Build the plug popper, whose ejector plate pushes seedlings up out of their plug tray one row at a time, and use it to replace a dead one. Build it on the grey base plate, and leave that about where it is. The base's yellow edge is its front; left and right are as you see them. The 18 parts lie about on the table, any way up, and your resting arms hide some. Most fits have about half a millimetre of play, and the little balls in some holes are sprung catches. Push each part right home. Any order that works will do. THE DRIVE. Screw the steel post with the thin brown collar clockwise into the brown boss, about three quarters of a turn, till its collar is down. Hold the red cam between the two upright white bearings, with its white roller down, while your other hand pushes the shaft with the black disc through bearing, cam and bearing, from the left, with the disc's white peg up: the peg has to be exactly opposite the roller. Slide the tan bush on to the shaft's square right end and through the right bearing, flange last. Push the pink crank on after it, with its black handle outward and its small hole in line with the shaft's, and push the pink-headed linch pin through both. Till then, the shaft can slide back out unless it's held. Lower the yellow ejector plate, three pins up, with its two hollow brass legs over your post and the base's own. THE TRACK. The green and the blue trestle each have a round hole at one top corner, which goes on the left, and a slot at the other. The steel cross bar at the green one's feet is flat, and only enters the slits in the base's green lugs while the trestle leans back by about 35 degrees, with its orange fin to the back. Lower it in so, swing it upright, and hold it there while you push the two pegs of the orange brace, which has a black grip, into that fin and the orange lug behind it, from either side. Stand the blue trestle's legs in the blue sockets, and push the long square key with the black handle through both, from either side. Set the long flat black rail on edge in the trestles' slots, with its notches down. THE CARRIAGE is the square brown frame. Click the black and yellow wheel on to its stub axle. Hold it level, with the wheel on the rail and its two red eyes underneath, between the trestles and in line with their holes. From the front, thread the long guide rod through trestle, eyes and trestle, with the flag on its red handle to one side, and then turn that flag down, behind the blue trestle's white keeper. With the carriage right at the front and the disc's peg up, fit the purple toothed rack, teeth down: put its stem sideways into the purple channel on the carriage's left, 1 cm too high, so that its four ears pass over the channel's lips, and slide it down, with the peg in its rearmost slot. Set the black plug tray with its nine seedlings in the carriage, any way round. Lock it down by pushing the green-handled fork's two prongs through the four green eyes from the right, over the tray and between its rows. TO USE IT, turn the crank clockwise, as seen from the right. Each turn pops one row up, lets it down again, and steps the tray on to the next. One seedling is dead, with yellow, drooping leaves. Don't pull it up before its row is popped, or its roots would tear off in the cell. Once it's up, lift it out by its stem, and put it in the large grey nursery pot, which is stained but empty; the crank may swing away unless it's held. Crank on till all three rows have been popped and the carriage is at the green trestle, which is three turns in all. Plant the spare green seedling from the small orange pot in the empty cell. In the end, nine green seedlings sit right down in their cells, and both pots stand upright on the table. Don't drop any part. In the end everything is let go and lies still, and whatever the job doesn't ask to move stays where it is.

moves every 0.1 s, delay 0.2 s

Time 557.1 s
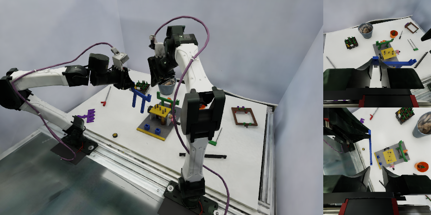C539 R490597408441567546572518567040 L464606426568530567571498429018

R487522492492499500500 L507481499503501492490
R487521491492499500500 L507481499503501492490
R488520491492499500500 L507482500503501493490
R490517491493499501500 L508482500503501493490
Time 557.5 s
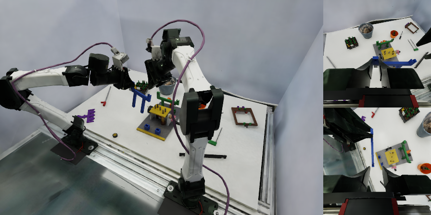C539 R487600407441568543571519567040 L464606426568529567571498429018

R492513489493499500500 L508482499503501493490
R494511486493498500500 L507481499503501492490
R495509486494498500500 L507480499503501492490
R495509486494498500500 L507480499503501492490
